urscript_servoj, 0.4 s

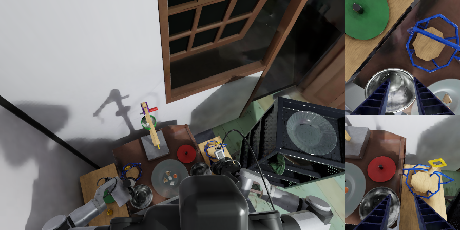R joints -14 -63 47 -130 -9 48 -39, 350 -171 194, 64 30 -71, 42 -91 0, 41. L joints -3 69 -39 -123 33 62 -29, 228 313 107, 21 6 -98, 88 -45 16, 42. Camera 48 59 1342, 46 -1 -89, -4 -100 -1
servoj([-0.2413, -1.1015, 0.8209, -2.2667, -0.1497, 0.8442, -0.6748]) # right
rq_move(153) # right
servoj([-0.0449, 1.2124, -0.6868, -2.1520, 0.5799, 1.0860, -0.4997]) # left
rq_move(151) # left

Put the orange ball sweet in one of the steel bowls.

servoj([-0.2418, -1.1006, 0.8209, -2.2667, -0.1501, 0.8447, -0.6748]) # right
rq_move(152) # right
servoj([-0.2173, 0.8541, -0.6681, -2.1525, 0.5701, 1.5032, -0.7825]) # left
rq_move(150) # left
